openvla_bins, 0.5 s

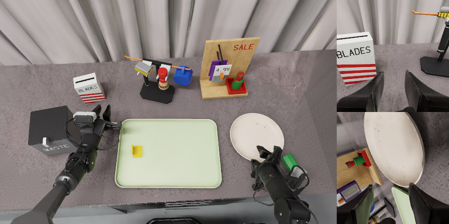R 294 143 765, -3 -45 90, -25 87 42, 48. L -231 -9 843, 10 -72 69, 99 7 -7, 29. Camera 848, -2 -46 -89

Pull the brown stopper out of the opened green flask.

163 141 122 100 125 191 122 128 128 128 128 128 128 77
